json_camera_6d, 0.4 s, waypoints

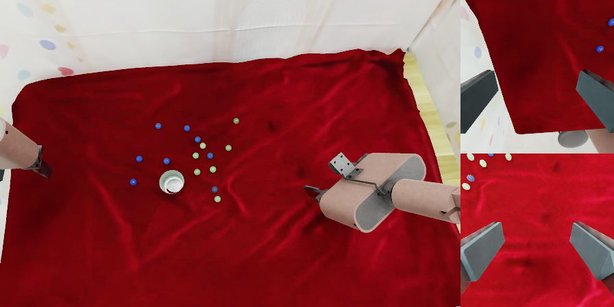R 178 49 612, -33 -4 94, 77 -59 25, 67. L -365 32 567, 1 36 93, 100 -6 1, 78. Camera 695, 2 -37 -93
{"right": {"position": [0.178, 0.049, 0.612], "rotation": [-0.547, -0.806, -0.228, 0.768, -0.591, 0.248], "gripper": 0.067}, "left": {"position": [-0.365, 0.032, 0.567], "rotation": [-0.056, -0.929, 0.365, 0.998, -0.056, 0.009], "gripper": 0.078}}

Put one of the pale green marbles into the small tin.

{"right": {"position": [0.182, 0.049, 0.612], "rotation": [-0.548, -0.805, -0.226, 0.768, -0.592, 0.245], "gripper": 0.068}, "left": {"position": [-0.358, 0.030, 0.570], "rotation": [-0.055, -0.929, 0.365, 0.998, -0.056, 0.008], "gripper": 0.078}}
